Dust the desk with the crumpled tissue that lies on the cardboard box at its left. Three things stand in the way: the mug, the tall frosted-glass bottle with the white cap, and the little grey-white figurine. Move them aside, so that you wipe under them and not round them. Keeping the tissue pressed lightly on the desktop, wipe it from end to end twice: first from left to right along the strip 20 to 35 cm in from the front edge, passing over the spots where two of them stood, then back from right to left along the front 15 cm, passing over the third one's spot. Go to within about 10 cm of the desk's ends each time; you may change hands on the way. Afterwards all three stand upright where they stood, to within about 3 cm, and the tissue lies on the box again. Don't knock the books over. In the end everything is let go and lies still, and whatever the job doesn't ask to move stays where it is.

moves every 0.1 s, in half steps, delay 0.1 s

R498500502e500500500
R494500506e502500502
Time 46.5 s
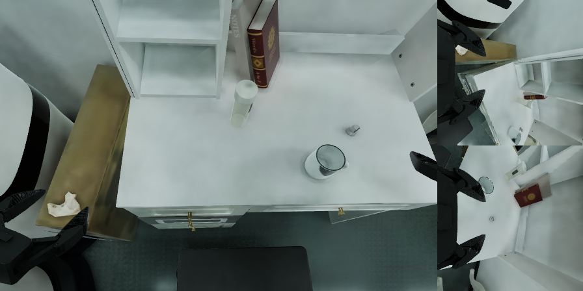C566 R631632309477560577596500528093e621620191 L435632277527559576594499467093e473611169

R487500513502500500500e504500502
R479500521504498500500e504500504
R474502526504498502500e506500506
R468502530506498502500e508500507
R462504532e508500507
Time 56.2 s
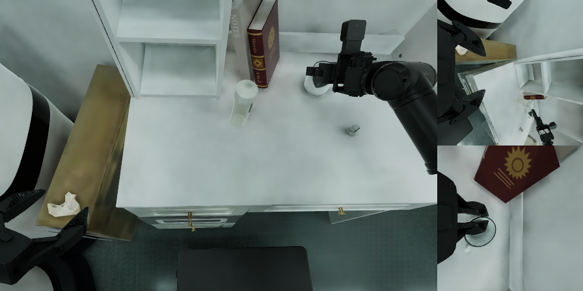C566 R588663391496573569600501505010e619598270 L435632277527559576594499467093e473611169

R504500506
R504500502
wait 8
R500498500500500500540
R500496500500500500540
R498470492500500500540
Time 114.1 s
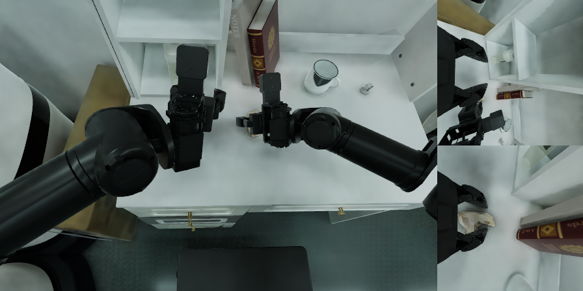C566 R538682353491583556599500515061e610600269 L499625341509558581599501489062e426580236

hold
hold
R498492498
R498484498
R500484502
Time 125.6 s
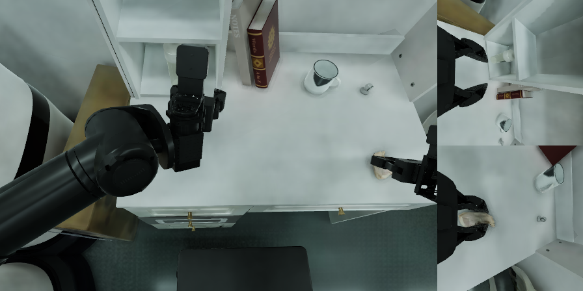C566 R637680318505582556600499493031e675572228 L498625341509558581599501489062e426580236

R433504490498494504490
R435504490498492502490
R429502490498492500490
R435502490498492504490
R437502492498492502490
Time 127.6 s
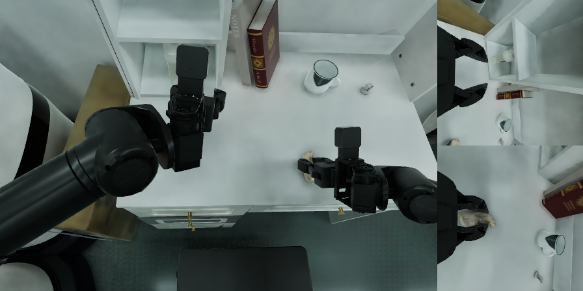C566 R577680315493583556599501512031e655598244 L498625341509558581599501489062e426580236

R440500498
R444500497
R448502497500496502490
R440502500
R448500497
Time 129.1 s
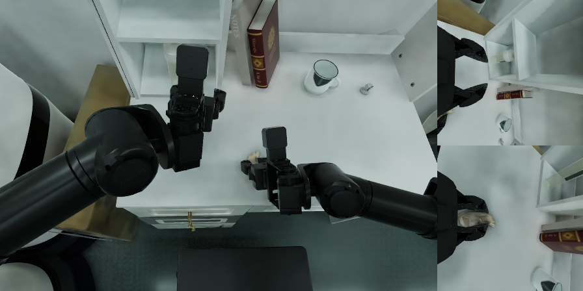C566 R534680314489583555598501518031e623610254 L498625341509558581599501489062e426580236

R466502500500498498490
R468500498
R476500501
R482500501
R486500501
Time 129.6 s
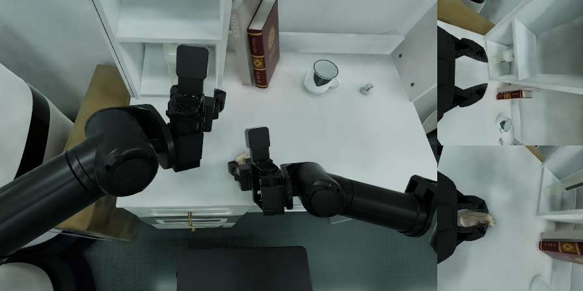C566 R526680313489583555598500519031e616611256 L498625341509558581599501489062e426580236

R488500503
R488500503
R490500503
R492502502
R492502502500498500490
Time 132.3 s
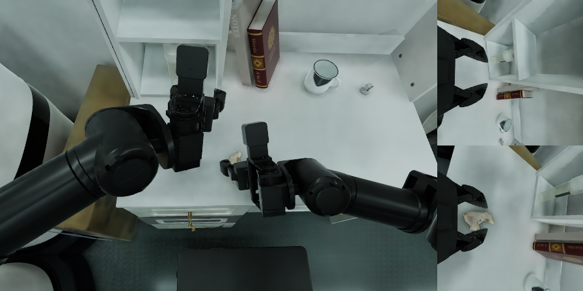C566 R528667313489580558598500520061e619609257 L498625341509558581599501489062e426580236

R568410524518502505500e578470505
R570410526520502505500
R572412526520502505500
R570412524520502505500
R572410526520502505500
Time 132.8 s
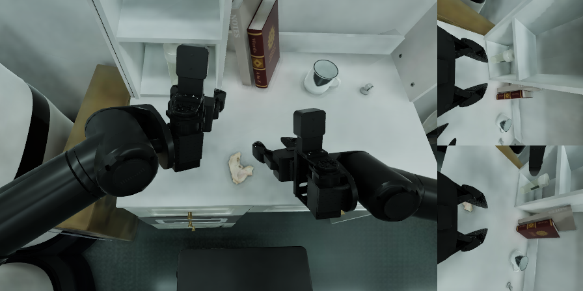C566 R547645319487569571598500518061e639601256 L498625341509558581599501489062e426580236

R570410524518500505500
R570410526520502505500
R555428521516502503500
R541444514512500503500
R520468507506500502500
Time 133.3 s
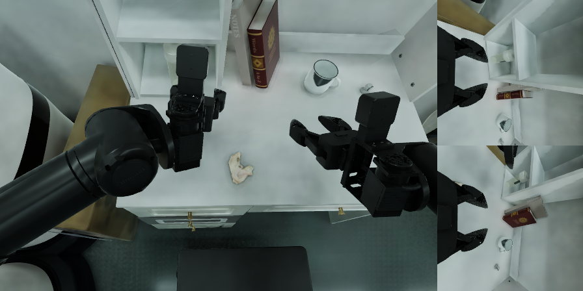C566 R562627324486558580598500517061e653593252 L498625341509558581599501489062e426580236

R506488504
R498496500
R496496500
R496496500
R498496500
hold
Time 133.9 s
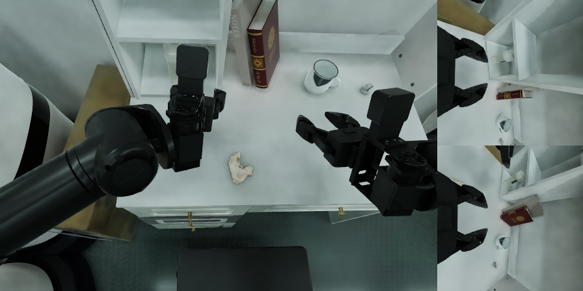C566 R563626324486558581599500517061e655591252 L498625341509558581599501489062e428582237

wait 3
L506506498e504508500
L522522495498500498500e516530503
L543546489494498498500e536562506
L557568482492494496500e558590504
L569584474488492495500e578608493
L568598460484488495500e597616476
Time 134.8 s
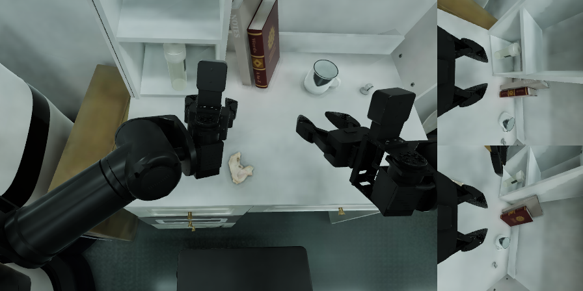C566 R563626324486558581599500517061e655591252 L509637338506561579600500492062e439596235

L563602450480482493500e610614459
L552610435474478494500e619602443
L542608425472476496500e622586432
L531602418472476498500e616566427
L525588418472478500500e602546432
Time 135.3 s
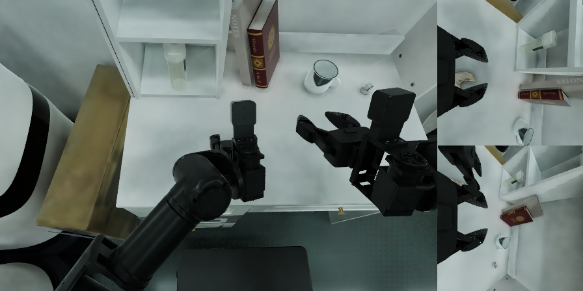C566 R563626324486558581599500517061e655591252 L521663322494576565599498511062e464619224

L518568431476482499500e579528447
L509542455486488499500e548514467
L501518482494496500500e519504485
L498506494
hold
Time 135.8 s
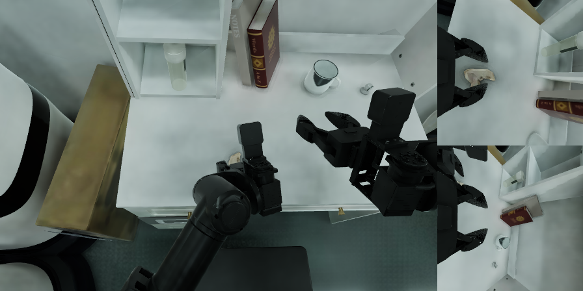C566 R563626324486558581599500517061e655591252 L523672312489583555598500520062e477624215

hold
hold
L500504500
L500506500
L502508500
L502510500
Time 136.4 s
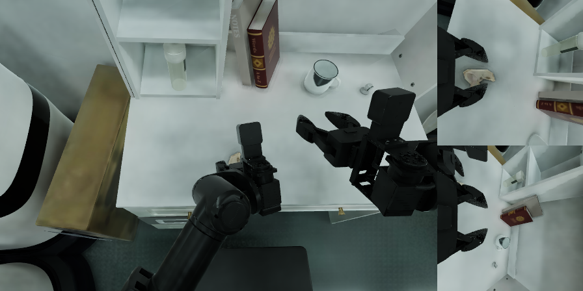C566 R563626324486558581599500517061e655591252 L523673313489583555598500520062e477624215

L502508500500498500500
L502508500
L504510500e489498509
L504510500e485496511
L500508500
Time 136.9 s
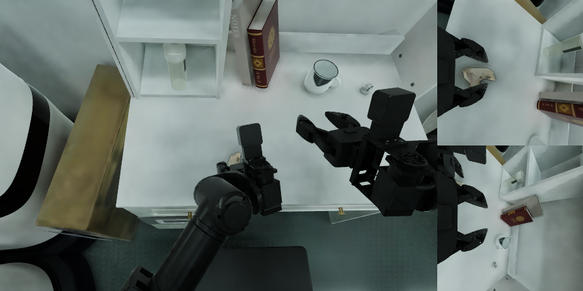C566 R563626324486558581599500517061e655591252 L523675313488583555598500521062e477624216

L500506500
L500508500
L500508502
L500510500
L500508502
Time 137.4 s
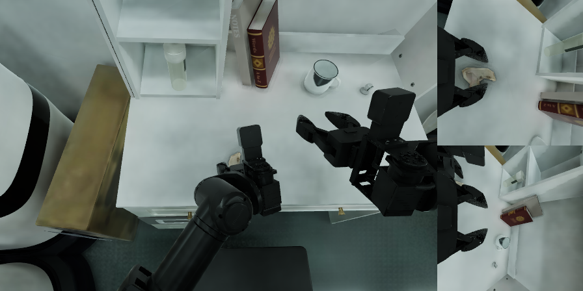C566 R563626324486558581599500517061e655591252 L524677313488583555598500521062e476624216

L500506502
L502506502500498500500
L502508502
L504508500e491498509
L502508500e489496511
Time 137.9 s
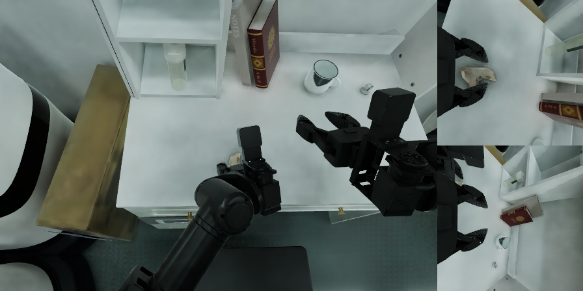C566 R563626324486558581599500517061e655591252 L524678313488583555598500522062e476624216

L498506500
L500506500
L500508500
L500508500
L500510500
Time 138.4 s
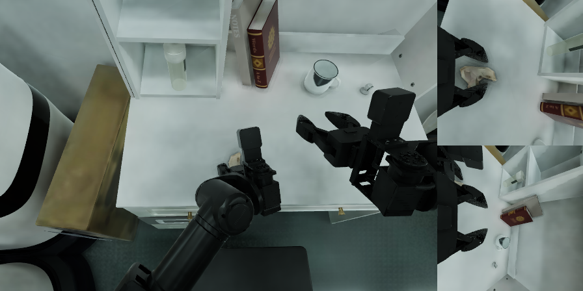C566 R563626324486558581599500517061e655591252 L524680313488583555598500522062e475624217

L500510500
L500506500
L500506500
L500508500
L500508498e491498509
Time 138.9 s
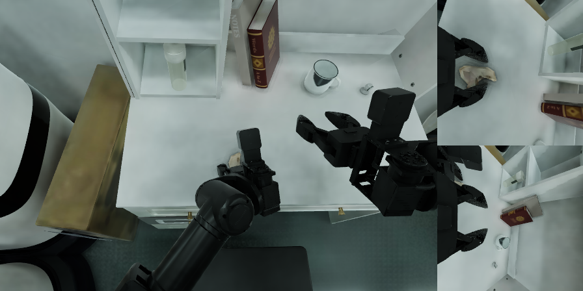C566 R563626324486558581599500517061e655591252 L524681314488582555598500522062e475624217

L500500500
L500500500500500500500
hold
hold
L500494498
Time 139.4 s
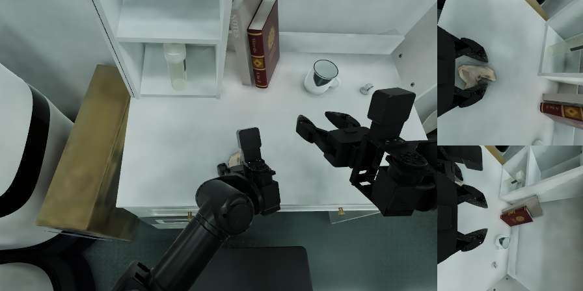C566 R563626324486558581599500517061e655591252 L524681314488582555597500522063e474624218

L500486498
L500488500
L498494502
hold
hold
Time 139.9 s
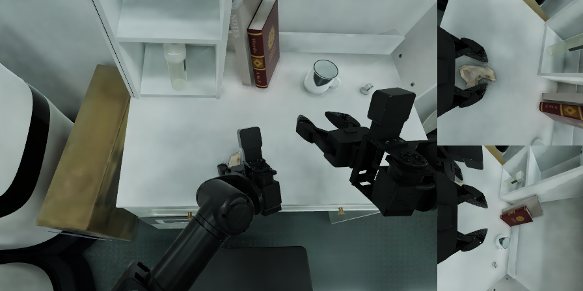C566 R563626324486558581599500517061e655591252 L524679314488583555598500522063e474624218

hold
hold
L500498500500500500460
L500500500500500500460
L500500502500500500460
L500500502500500500477
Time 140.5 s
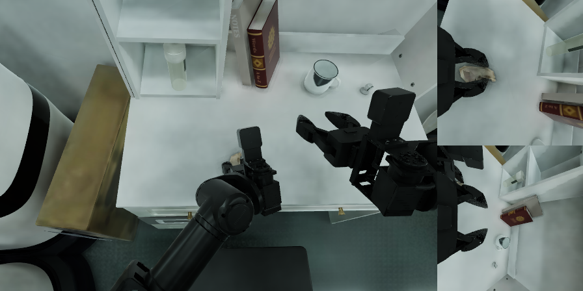C566 R563626324486558581599500517061e655591252 L524679314488582555598500522032e474624218

L500500500500500500481
L500502498500500500481
L500502500500500500481
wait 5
L488500499
L476502499
L470502500500498500490
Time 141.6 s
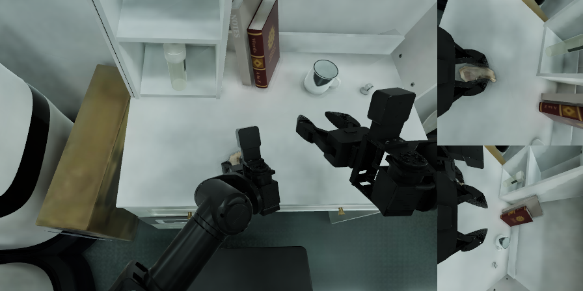C566 R563626324486558581599500517061e655591252 L522679314488582556598499522032e473623218

L470502498
L470502498498498500490
L466502498
L470502498500498502490
L472502496
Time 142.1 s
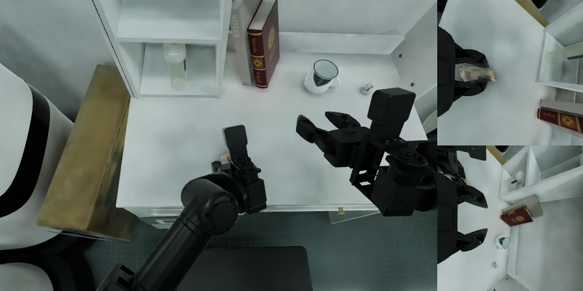C566 R563626324486558581599500517061e655591252 L515679314487582555597499524032e468622216

L472502496498498500490
L466502496
L470502498e495500484
L472502496500498502490e497500484
L472502496
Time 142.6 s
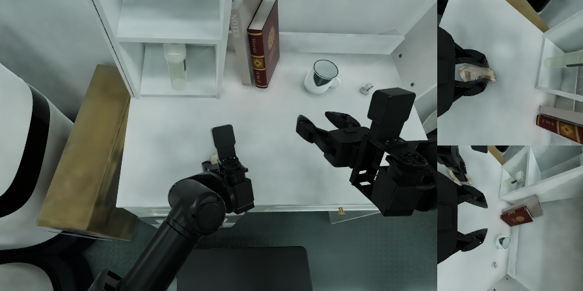C566 R563626324486558581599500517061e655591252 L508679314486582555597499525032e465621214

L468502496500498500490
L470502496
L472502496498496500490
L470502496
L466502498
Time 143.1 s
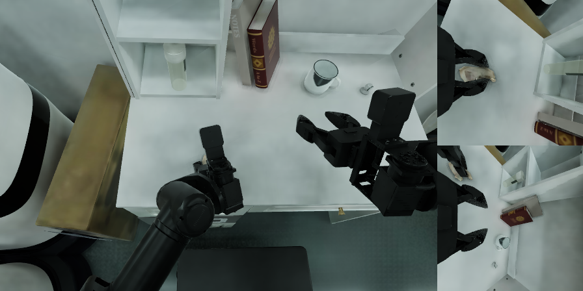C566 R563626324486558581599500517061e655591252 L502679314486583554596499527032e461620212

L470502498
L472502496
L472502494500498502490e493498486
L468502494e495498486
L474502496
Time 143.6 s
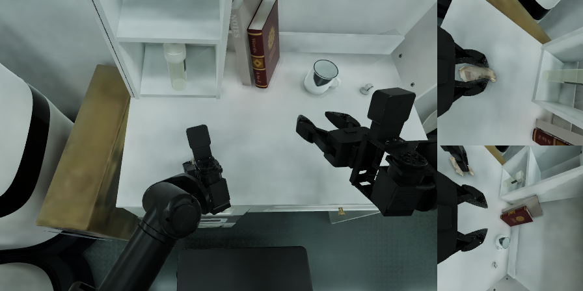C566 R563626324486558581599500517061e655591252 L495679314485582555596499528032e458618210

L472502496498498500490
L470502496
L468502496
L472502496498498502490
L472502496
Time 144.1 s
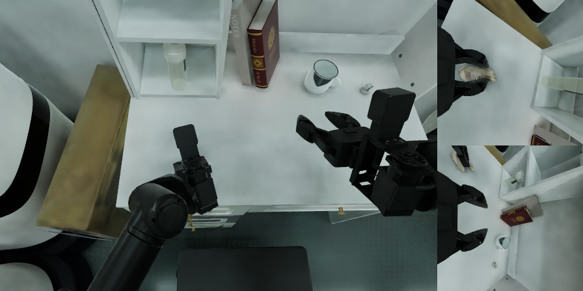C566 R563626324486558581599500517061e655591252 L488679313484583554596500529032e455617208

L472502496
L466504496500498500490
L472504496
L472502494498496502490
L470502494
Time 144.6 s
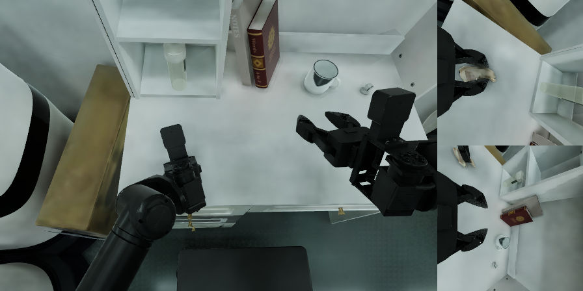C566 R563626324486558581599500517061e655591252 L481679313483582554595499531032e451615207

L468502496
L472504496
L472504496
L470504496498498500490
L466504496
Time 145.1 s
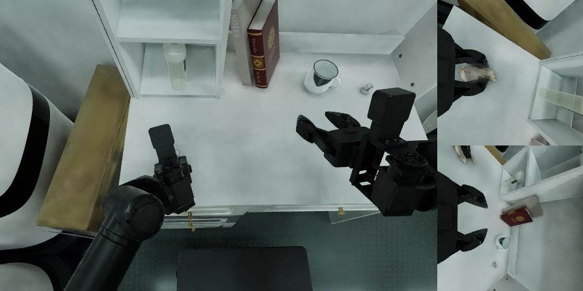C566 R563626324486558581599500517061e655591252 L474679313482583554595500532032e448613206

L472504496
L470504494498496500490
L470504494
L466504496
L470504496
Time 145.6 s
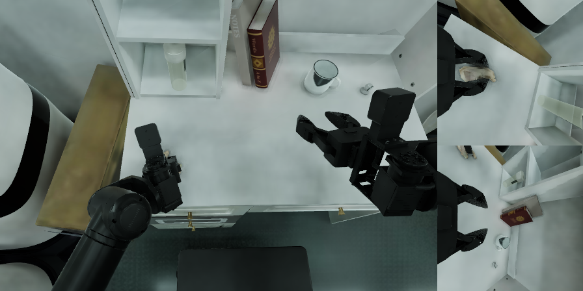C566 R563626324486558581599500517061e655591252 L468679313482583553594499533032e445610205

L470504494
L472504494498498500490
L472504496
L474504496500496502490
L480504495
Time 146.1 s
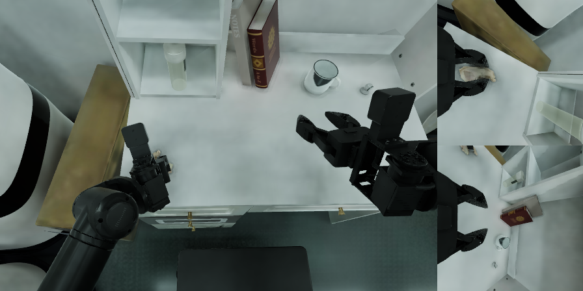C566 R563626324486558581599500517061e655591252 L461679313481583553594500535032e443608204

L484504495
L482504495
L480504495
L482504495
L484504495
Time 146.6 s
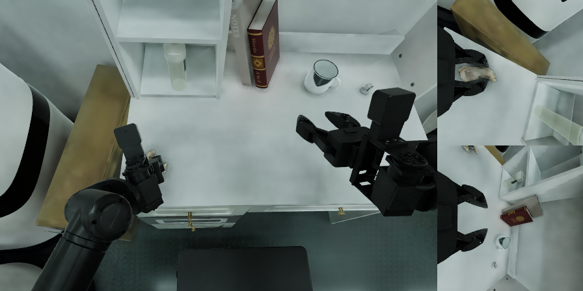C566 R563626324486558581599500517061e655591252 L457679313480582553594500535032e441607203

L486504495
L486504495498498500490
L488504495
L490504495
L492504495
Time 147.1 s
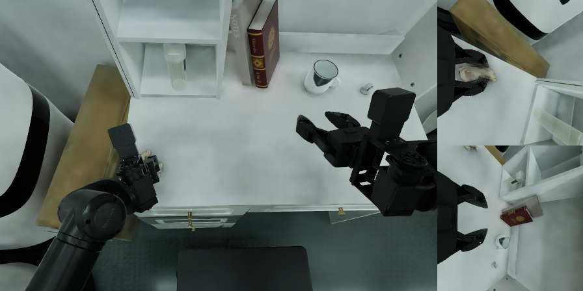C566 R563626324486558581599500517061e655591252 L455679313480582553593500536032e440606203

L492504496
L490504497
L490504497
L490504495
L490504495
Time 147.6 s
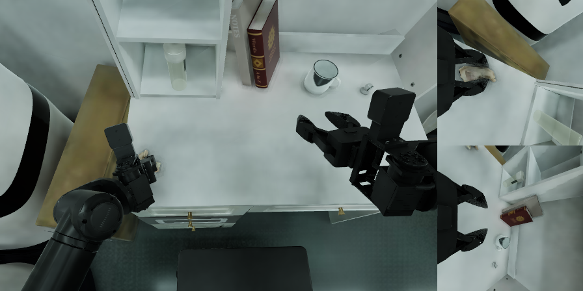C566 R563626324486558581599500517061e655591252 L453679313480582553593500536032e440605203

L490504495
L490504495
L490504495498498500490
L490504495
L492504496
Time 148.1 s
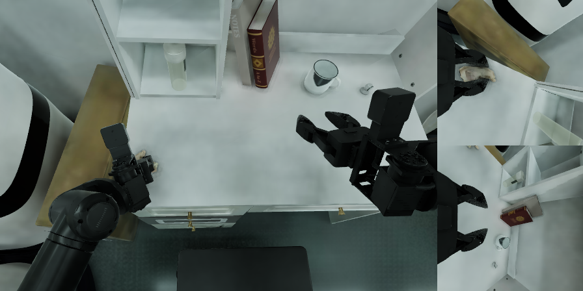C566 R563626324486558581599500517061e655591252 L451679313480583553593500537031e439605202

L496504496
L498504496
L498504496
L500500500
hold
hold
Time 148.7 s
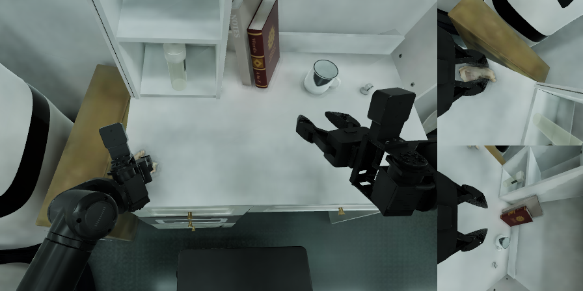C566 R563626324486558581599500517061e655591252 L451679313479583552593500537031e439605203

hold
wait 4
L500478500
L500454498
L478426493
L457412485
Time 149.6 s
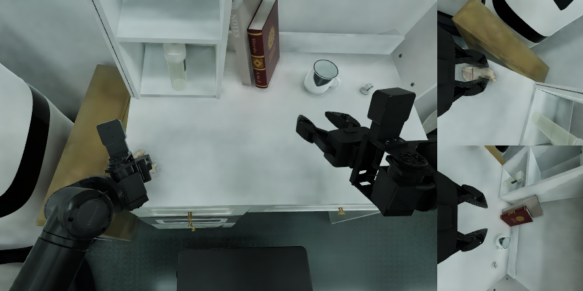C566 R563626324486558581599500517061e655591252 L450672311480584551593499537031e437602202

L451424485
L461442488
L480472493
L490488501
L500496502
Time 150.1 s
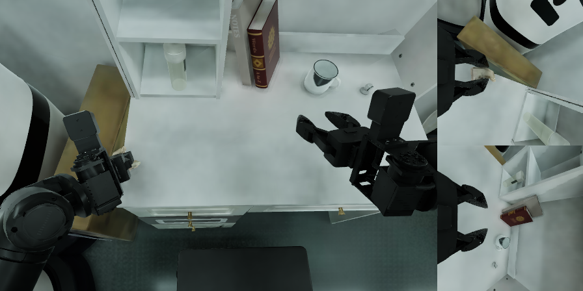C566 R563626324486558581599500517061e655591252 L443661308479583551593500537031e432596198

L500494504
L500494504
L500494504
L500496504
hold
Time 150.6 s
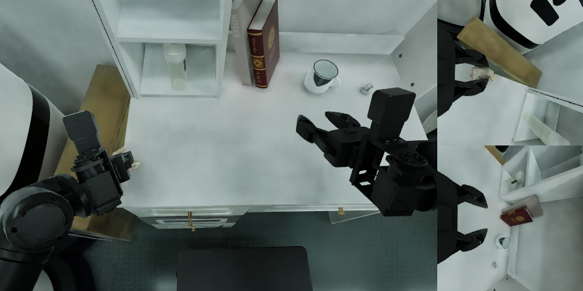C566 R563626324486558581599500517061e655591252 L443661308479583552593500537031e432596198

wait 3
L496500502502502500490e502500494
L484506507504502500490e504502492
L466514508506498500490e507506488
L450524507508498500490e513510483
L436532504508498502490e515512479
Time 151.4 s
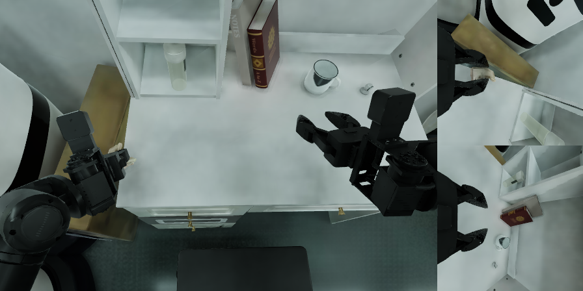C566 R563626324486558581599500517061e655591252 L437662311480580557594498535031e433597196

L424540495506498502490e519514479
L417546483e521516477
L412554467500498502490e522516475
L409558453e522514473
L416566437494498498490e524514472
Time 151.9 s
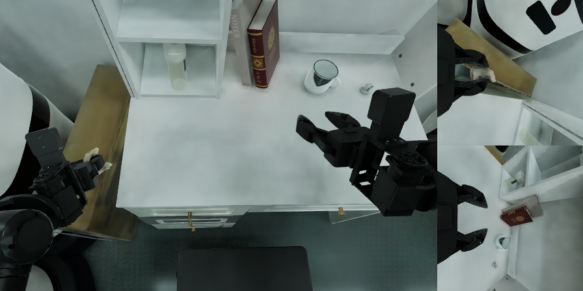C566 R563626324486558581599500517061e655591252 L417673308479577561594499534031e438600190

L421566427490498499490e522512475
L431562420490498499490e523510477
L443558417490498497490e521508477
L455552423490498495490e517508481
L468538438492498496490e513506487
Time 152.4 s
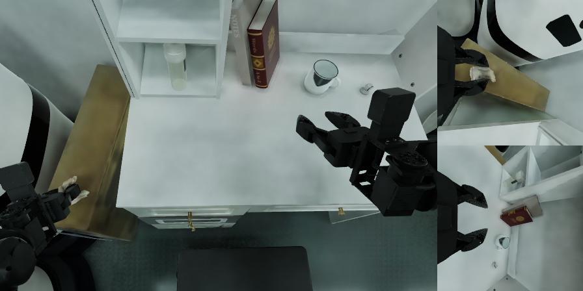C566 R563626324486558581599500517061e655591252 L401687290481581555595500533031e442602185

L481524459494498498490e507504492
L495514478e504502496
L499506490
L500506494
L500504494
